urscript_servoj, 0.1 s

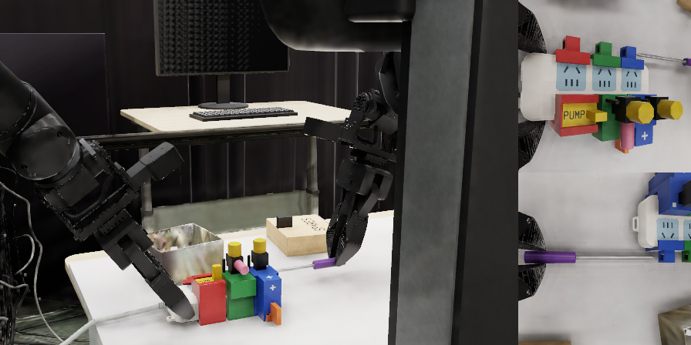R joints -10 -43 53 -108 17 41 49, 274 -131 31, 1 33 -94, 100 -3 0, 14. L joints -21 58 -74 -95 10 6 -29, 233 150 14, -1 -59 -81, -100 2 0, 69. Camera -599 405 400, 89 -40 -21, -41 -91 0
servoj([-0.1762, -0.7425, 0.9305, -1.8843, 0.2983, 0.7149, 0.8630]) # right
rq_move(217) # right
servoj([-0.3689, 1.0056, -1.2992, -1.6530, 0.1675, 0.1068, -0.5033]) # left
rq_move(64) # left

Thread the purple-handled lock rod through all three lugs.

servoj([-0.1786, -0.7362, 0.9339, -1.8765, 0.2999, 0.7024, 0.8613]) # right
rq_move(255) # right
rq_move(177) # left
